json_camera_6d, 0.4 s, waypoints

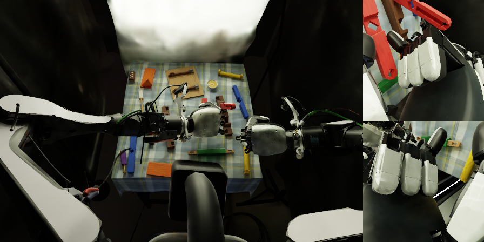R 227 30 733, -5 27 96, 99 -11 8, 37, tips 45 103 68, 46 41 74, 24 75 6, 38 73 -9, 50 73 -26. L 76 -14 801, 13 21 97, 99 2 -14, 19, tips 39 -94 70, 39 -49 73, 23 -73 11, 38 -73 -4, 48 -73 -18. Camera 755, 1 -50 -86
{"right": {"position": [0.227, 0.030, 0.733], "rotation": [-0.129, -0.958, 0.257, 0.991, -0.112, 0.079], "gripper": 0.037, "thumb": [0.045, 0.103, 0.068], "index": [0.046, 0.041, 0.074], "middle": [0.024, 0.075, 0.006], "ring": [0.038, 0.073, -0.009], "little": [0.050, 0.073, -0.026]}, "left": {"position": [0.076, -0.014, 0.801], "rotation": [0.044, -0.978, 0.205, 0.991, 0.016, -0.136], "gripper": 0.019, "thumb": [0.039, -0.094, 0.070], "index": [0.039, -0.049, 0.073], "middle": [0.023, -0.073, 0.011], "ring": [0.038, -0.073, -0.004], "little": [0.048, -0.073, -0.018]}}

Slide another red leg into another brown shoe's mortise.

{"right": {"position": [0.227, 0.030, 0.733], "rotation": [-0.129, -0.958, 0.258, 0.991, -0.112, 0.078], "gripper": 0.043, "thumb": [0.045, 0.103, 0.068], "index": [0.046, 0.041, 0.074], "middle": [0.024, 0.075, 0.006], "ring": [0.038, 0.073, -0.009], "little": [0.050, 0.073, -0.026]}, "left": {"position": [0.065, -0.046, 0.754], "rotation": [-0.246, -0.816, 0.523, 0.950, -0.309, -0.035], "gripper": 0.000, "thumb": [0.039, -0.094, 0.070], "index": [0.039, -0.049, 0.073], "middle": [0.023, -0.073, 0.011], "ring": [0.038, -0.073, -0.004], "little": [0.048, -0.073, -0.018]}}
